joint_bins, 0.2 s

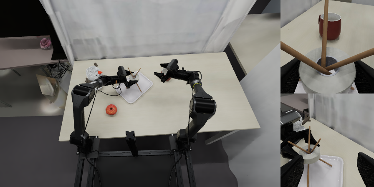R joints -12 95 -60 -93 -59 62, 410 -178 260, 56 78 -29, 81 -59 -2, 75. L joints -16 129 -76 77 -52 -44, 444 -7 131, 32 -89 -32, -94 -34 1, 74. Camera -187 -41 1041, 48 -1 -88, -4 -100 -1

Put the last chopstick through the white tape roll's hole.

128 128 128 128 128 128 195 128 127 128 125 125 130 245
